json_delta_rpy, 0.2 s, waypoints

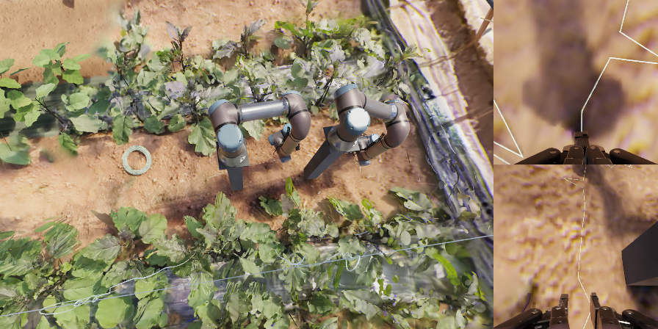R -190 207 254, 10 37 -92, 99 -1 11, 27. L -143 707 96, -9 -6 -99, -94 -32 10, 1. Camera 475 -292 2102, -30 4 -95, 14 99 0

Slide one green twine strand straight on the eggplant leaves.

{"right": {"position": {"x": 0.0, "y": -0.1, "z": -0.1}}, "left": {"position": {"x": 1.9, "y": -3.0, "z": 1.4}, "rotation": {"roll": 15.1, "pitch": 5.5, "yaw": -0.8}, "grip": 0.00}}
